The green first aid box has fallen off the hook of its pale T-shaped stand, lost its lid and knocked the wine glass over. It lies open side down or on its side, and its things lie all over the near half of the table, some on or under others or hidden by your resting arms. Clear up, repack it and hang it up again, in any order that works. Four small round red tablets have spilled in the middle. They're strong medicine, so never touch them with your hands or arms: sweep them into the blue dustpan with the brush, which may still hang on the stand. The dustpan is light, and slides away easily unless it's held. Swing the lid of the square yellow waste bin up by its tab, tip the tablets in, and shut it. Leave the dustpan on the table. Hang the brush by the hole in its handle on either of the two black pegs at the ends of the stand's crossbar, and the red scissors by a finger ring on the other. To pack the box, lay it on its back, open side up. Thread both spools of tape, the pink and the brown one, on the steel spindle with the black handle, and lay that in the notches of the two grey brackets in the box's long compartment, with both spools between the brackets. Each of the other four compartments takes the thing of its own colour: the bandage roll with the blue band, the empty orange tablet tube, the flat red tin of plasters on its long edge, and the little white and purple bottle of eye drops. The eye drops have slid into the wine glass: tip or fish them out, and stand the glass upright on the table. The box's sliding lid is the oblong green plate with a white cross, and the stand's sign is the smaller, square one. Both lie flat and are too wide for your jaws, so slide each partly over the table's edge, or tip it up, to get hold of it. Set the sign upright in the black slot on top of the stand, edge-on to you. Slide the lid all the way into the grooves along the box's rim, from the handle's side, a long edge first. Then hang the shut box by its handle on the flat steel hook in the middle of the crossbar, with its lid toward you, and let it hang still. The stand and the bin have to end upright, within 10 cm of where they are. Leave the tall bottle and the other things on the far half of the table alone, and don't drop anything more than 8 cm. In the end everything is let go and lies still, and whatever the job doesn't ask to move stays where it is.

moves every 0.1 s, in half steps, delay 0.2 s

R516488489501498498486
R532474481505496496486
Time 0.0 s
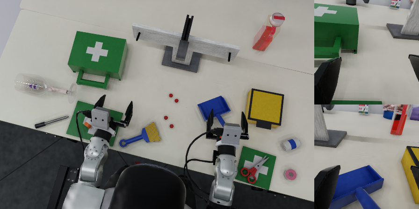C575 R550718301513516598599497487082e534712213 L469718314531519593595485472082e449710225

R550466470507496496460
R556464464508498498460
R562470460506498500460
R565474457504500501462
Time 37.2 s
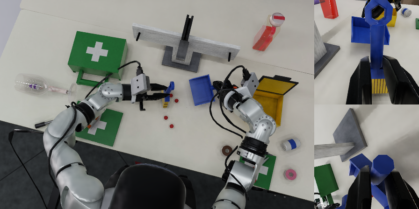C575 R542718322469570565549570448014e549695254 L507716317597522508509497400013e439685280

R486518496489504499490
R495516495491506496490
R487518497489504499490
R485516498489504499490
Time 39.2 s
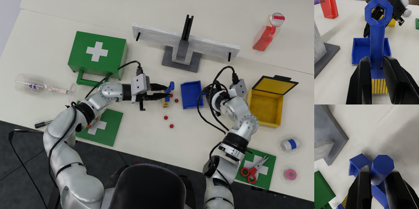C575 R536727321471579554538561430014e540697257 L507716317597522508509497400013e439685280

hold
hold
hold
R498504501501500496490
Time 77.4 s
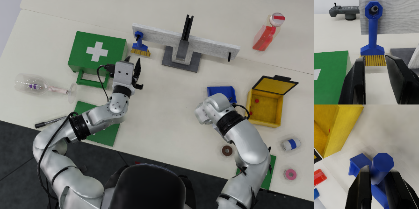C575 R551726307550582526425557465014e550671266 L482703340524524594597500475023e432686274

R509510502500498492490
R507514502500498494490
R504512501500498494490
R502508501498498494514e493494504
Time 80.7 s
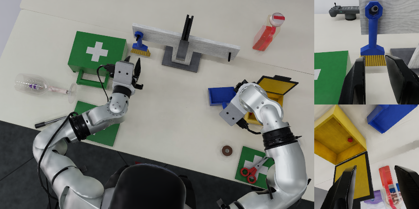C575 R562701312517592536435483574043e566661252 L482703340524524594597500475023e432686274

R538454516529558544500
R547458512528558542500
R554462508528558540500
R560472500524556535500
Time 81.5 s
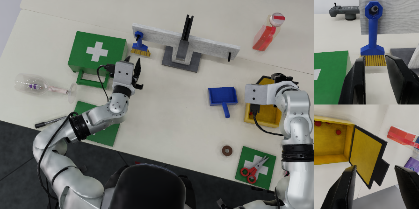C575 R578692313510584553504446584043e569661245 L482703340524524594597500475023e432686274

R518492499506514507500
R508494500505504503500
R506494500
R504494501
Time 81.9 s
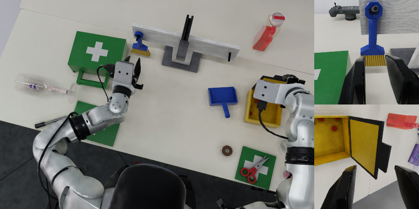C575 R582691313511583555516444582043e570661243 L482703340524524594597500475023e432686274

R504494501
R504496499
hold
hold
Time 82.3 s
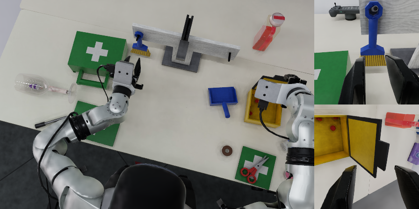C575 R583691313511582556517443581043e570661243 L482703340524524594597500475023e432686274

hold
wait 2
R500520515
R502540529
R505546534
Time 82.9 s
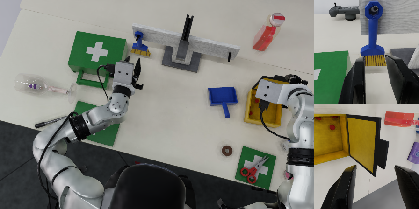C575 R582691313510582556517443580043e570662244 L482703340524524594597500475023e432686274

R511542526
R507524496501502496500
R502512468503502495500
R494506450507500494500
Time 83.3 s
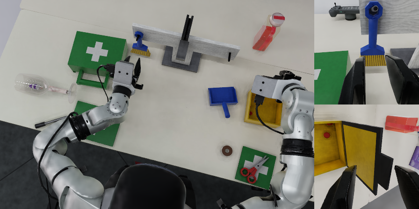C575 R583698318510582557518443580043e569664246 L482703340524524594597500475023e432686274

R479504454513498496500
R473512447520496497482
R471518442524496497482
R475510463518496499489
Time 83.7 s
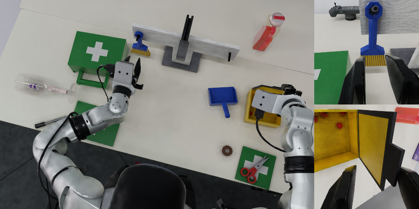C575 R583701307514579560517438577037e572664236 L482703340524524594597500475023e432686274

R473518470520496498500
R480534466524498495500
R486532466515500496500
R483536476518498497500
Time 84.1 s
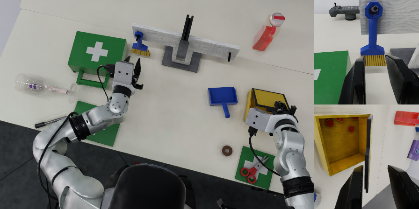C575 R580707298515570570515429568026e573662225 L482703340524524594597500475023e432686274

R487546477518498497500
R494548471512500499500
R495538483512498497500
R496538487512498497500
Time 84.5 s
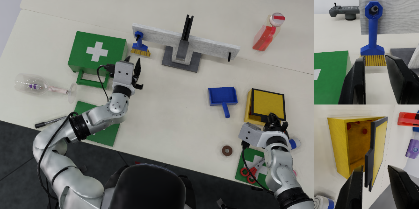C575 R578713294516563576514423562026e573662222 L482703340524524594597500475023e432686274

R496538487508500498500
R499530490507500496500
R502526493505500496500
R502528491505498496500
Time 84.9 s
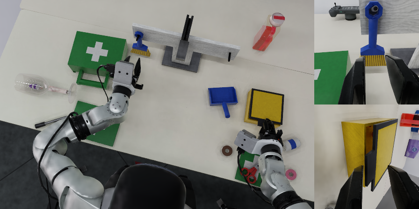C575 R577719292516558580514419556026e573665222 L482703340524524594597500475023e432686274

R502524491
R500522494503498495500
R498522494
R500524492501500498500
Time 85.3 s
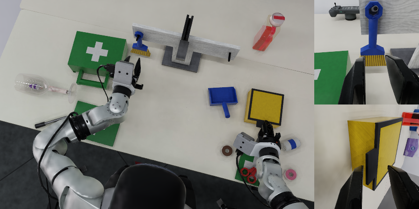C575 R578722292517555582513416553026e573668222 L482703340524524594597500475023e432686274

R500522492
R500516494
R500512494
R500508494
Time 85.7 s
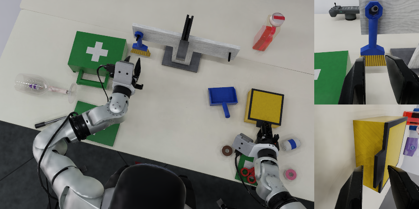C575 R578724292517553583513415552026e573670222 L482703340524524594597500475023e432686274

R496508495
R496508493
R496508493
R496506495
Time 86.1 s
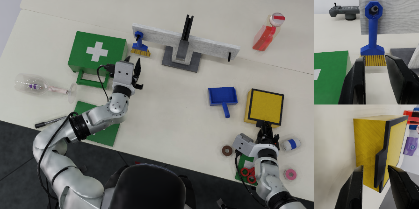C575 R578724292518553583513415552026e573670222 L482703340524524594597500475023e432686274

hold
hold
hold
R485486477498494501500
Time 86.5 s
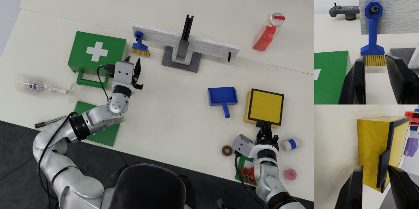C575 R578725291517554583512416552026e573668221 L482703340524524594597500475023e432686274

R471470454497488503500
R440474471488470510500
R414486503480454518500
R415508509466444518505
R438516494457444510505
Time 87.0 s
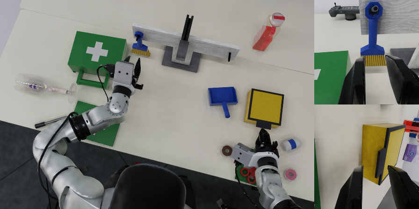C575 R570721287503560580508420559026e573663220 L482703340524524594597500475023e432686274

R472516475449448502500
R490510465446450499500
R511502451445452495500
R521496442443452491500
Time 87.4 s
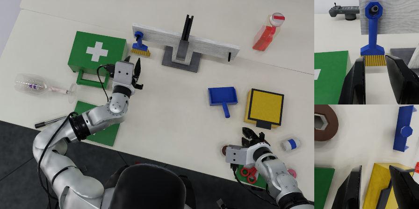C575 R562723285477579556488440579030e573662222 L482703340524524594597500475023e432686274

R531492431444452486500
R533488426444452486500
R538486427451454487500
R534484430453458488500
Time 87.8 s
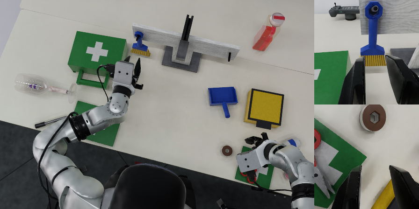C575 R567722273473595513455475586030e573663227 L482703340524524594597500475023e432686274

R531486439462464490500
R526488451469468492500
R515492471481480497500
R506494490492492500500
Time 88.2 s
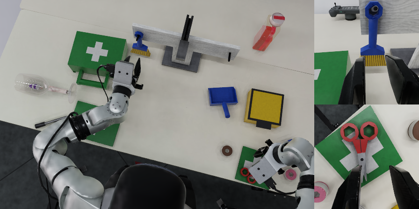C575 R572721264480597488437497578030e573664230 L482703340524524594597500475023e432686274

R500496500
R497496505
R495496505
R495496505
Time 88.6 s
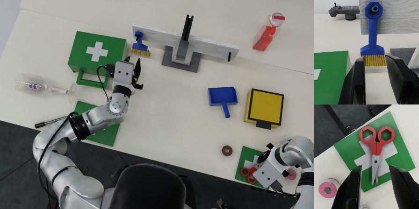C575 R573720262481597482434501575030e573665232 L482703340524524594597500475023e432686274

R497496505
R499498504
R501498502
hold
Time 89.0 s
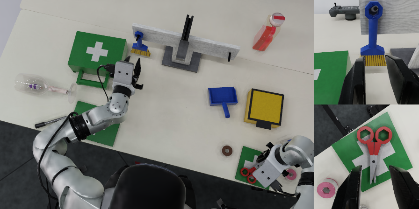C575 R573720262480597483434499575030e573665232 L482703340524524594597500475023e432686274

hold
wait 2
R495518497
R493532496
R494540493500498500500
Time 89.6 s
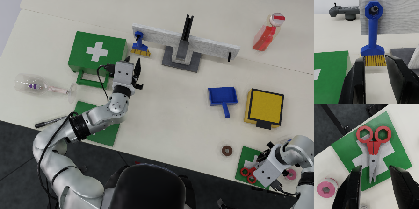C575 R573720262479596484435499576030e573665232 L482703340524524594597500475023e432686274

R497532497
R499526496
R499522496
R499520498
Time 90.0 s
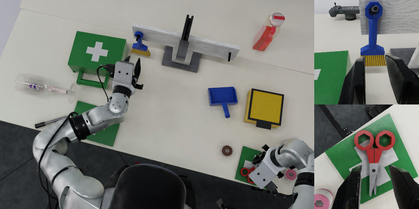C575 R571726261479596483434499575030e573667232 L482703340524524594597500475023e432686274

R499518498
R499516498
R499516498
R499514498
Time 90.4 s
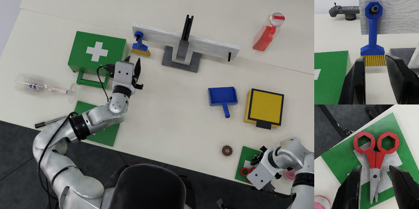C575 R571729261479596483434499575030e573669232 L482703340524524594597500475023e432686274

R501508498499500498469
R502504499499500498469
R502502499500500500482
R502502499500500500485
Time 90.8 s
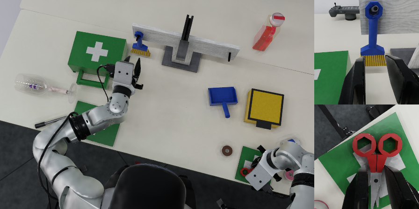C575 R571731260479596483434499575015e573669232 L482703340524524594597500475023e432686274

R500502500500500500485
R500502500500500500485
hold
hold
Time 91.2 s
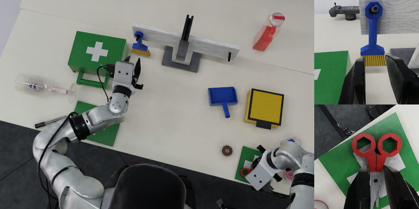C575 R571731260479596483434499575015e573669231 L482703340524524594597500475023e432686274

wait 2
R494476510505504503490
R491450519510510506490
R478438548527522513490
R467444569537532521490
R460448588545540527490
R460446596548544530490
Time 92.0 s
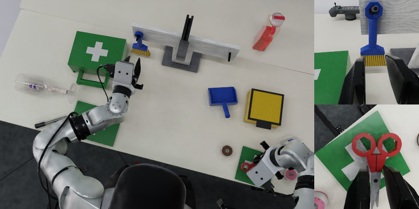C575 R569723267473596498443486581015e573666229 L482703340524524594597500475023e432686274

R461448598547546533490
R461452600545546535490
R463456598544546538490
R464458595542546538490
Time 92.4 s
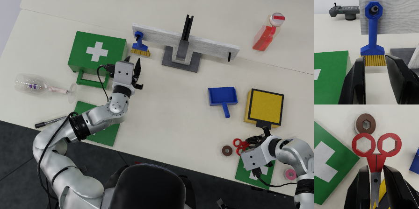C575 R561716284459584535475452584015e573664227 L482703340524524594597500475023e432686274

R461462592540544541490
R463462589541544543490
R465462584539546543490
R469460581538546541490
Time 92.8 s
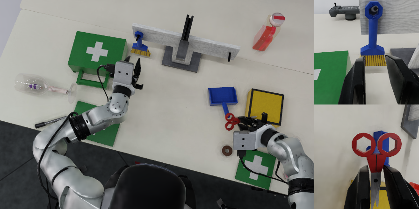C575 R555712297455565561506434575015e573667228 L482703340524524594597500475023e432686274

R472458576537546542490
R475458573537546542490e492552517
R479456566535548542490e486558518
R480452564535550542490
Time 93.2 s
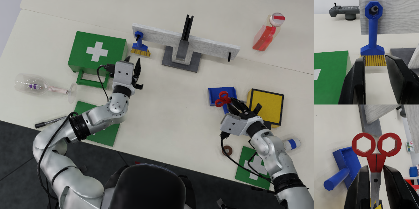C575 R549709310462539584542426553015e572674231 L482703340524524594597500475023e432686274

R489446557534550538490
R489452549532550539490
R498456538526548534490
R500458531523544531490
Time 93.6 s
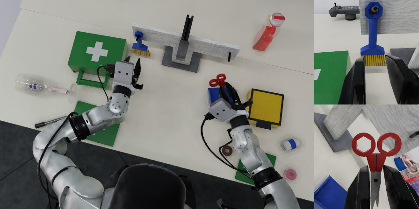C575 R546704320484515598571434522015e568685235 L482703340524524594597500475023e432686274

R510462522518538526490
R509466518515534523490
R507472510510520514490
R502478506508508506490
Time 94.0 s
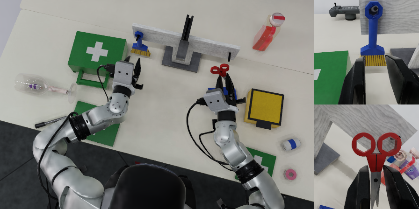C575 R546700324508505600584446496015e563691240 L482703340524524594597500475023e432686274

R501480502
R497482503
R495482504
R495484504
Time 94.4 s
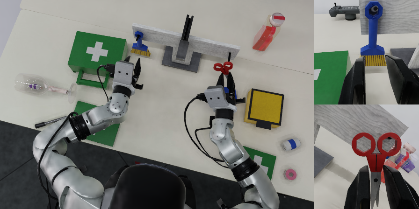C575 R547700325513504599585448491015e562693241 L482703340524524594597500475023e432686274

R494484502
R494488502
R496492501
hold
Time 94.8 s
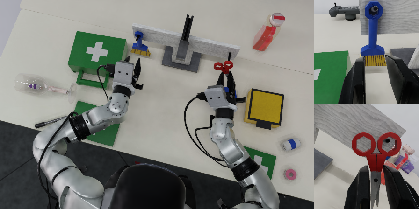C575 R546698325512503599585449491015e562692241 L482703340524524594597500475023e432686274

hold
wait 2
R505502509502500499490
R509504518506498498490
R511508526
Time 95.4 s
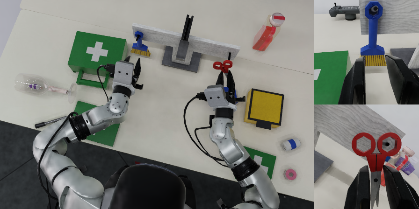C575 R546698325511502599585449491015e562692242 L482703340524524594597500475023e432686274

R507512525
R503512520
R504512515
R502510514
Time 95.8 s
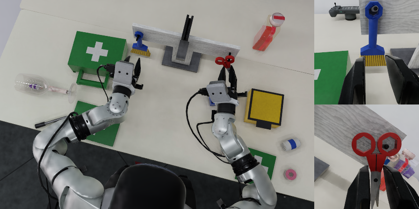C575 R548698329511499599585449490015e561693244 L482703340524524594597500475023e432686274

R502510514
R500510515
R500512508
R497512505
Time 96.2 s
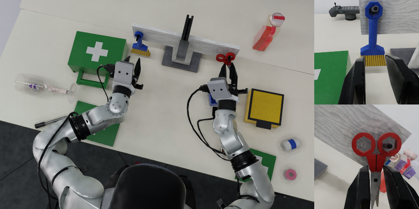C575 R549699332511499599585449490015e559693245 L482703340524524594597500475023e432686274

R498510501
R496508501
R496506499
R496508499
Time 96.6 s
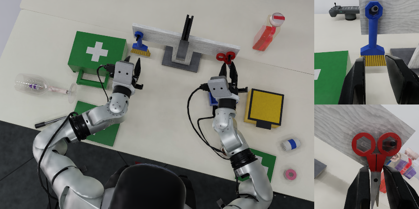C575 R549700332511499599585449490015e559693246 L482703340524524594597500475023e432686274

R496506499
R498506501
hold
hold
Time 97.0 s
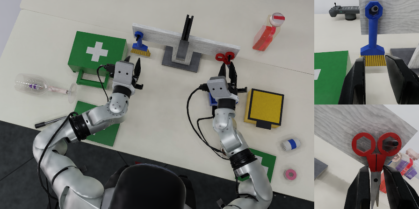C575 R548701332511499599585448491015e559693246 L482703340524524594597500475023e432686274

hold
hold
R500500500500500500514
R500500500500500500511
R500500500500500500508
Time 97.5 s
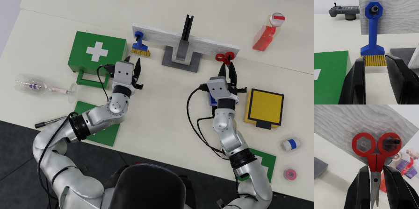C575 R549701332511500599585448491016e559693246 L482703340524524594597500475023e432686274

hold
hold
hold
hold
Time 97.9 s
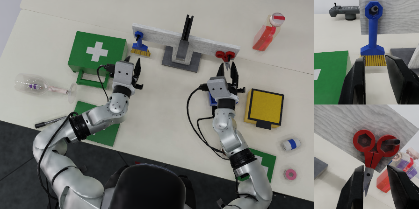C575 R549701332511500599585448491024e559693246 L482703340524524594597500475023e432686274

hold
hold
hold
hold
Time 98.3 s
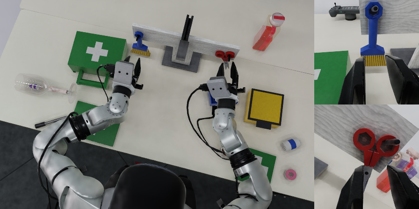C575 R549701332511500599585448491024e559693246 L482703340524524594597500475023e432686274

hold
hold
hold
hold
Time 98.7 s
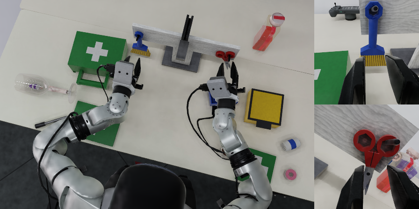C575 R549701332511500599585448491024e559693245 L482703340524524594597500475023e431686274

hold
R499500482 L481504493509508518506
R497500466499500502500 L463508485520518534506
R494496448 L448510477527526553510
R492492442 L451508472530530556507
R495490460 L452508468527530561500
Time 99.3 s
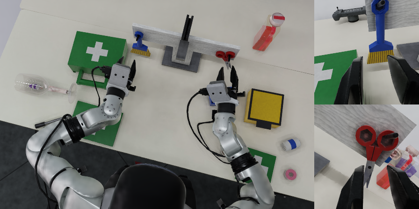C575 R548702327510500599585448491024e560694242 L476705339527521594593519469031e427683271

R497490482 L453510467524530564500
R501494498 L453512465521528567500
R504498499 L452516463517526568500
R504500499 L452522463513524569500
